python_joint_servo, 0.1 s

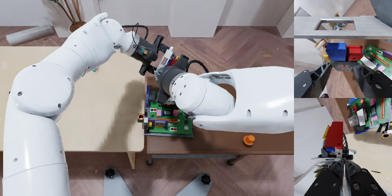R joints 37 -63 -32 -120 -74 -31 37, 472 49 325, 74 33 -59, -67 43 -60, 3. L joints -8 -70 36 -45 -64 -48 -57, 558 5 254, -4 -82 -57, -67 44 -59, 53. Camera 85 64 814, 51 3 -86, 5 -100 0
right.servo_j([0.643, -1.097, -0.561, -2.096, -1.295, -0.541, 0.642])
right.gripper.move(0.003)
left.servo_j([-0.146, -1.217, 0.630, -0.777, -1.116, -0.835, -1.000])
left.gripper.move(0.053)

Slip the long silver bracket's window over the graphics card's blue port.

right.servo_j([0.629, -1.097, -0.574, -2.085, -1.314, -0.532, 0.638])
right.gripper.move(0.000)
left.gripper.move(0.012)
